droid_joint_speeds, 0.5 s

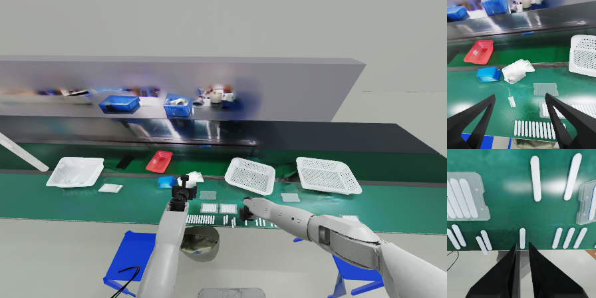R joints -40 -23 87 58 -118 -32 -46, 499 -91 35, 0 -1 -100, -5 -100 1, 22. L joints -5 8 -1 -93 2 36 -1, 604 280 250, 79 7 -61, -1 -99 -12, 90. Torso joints -39. Base. Camera 157 59 1012, 71 0 -70, 0 -100 0

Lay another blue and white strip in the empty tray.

[0.01, 0.03, 0.01, -0.05, 0.02, 0.00, 0.04, 0.75, 0.00, 0.00, 0.00, 0.00, 0.00, 0.00, 0.00, 0.01, 0.000, 0.000, 0.000, 0.000]
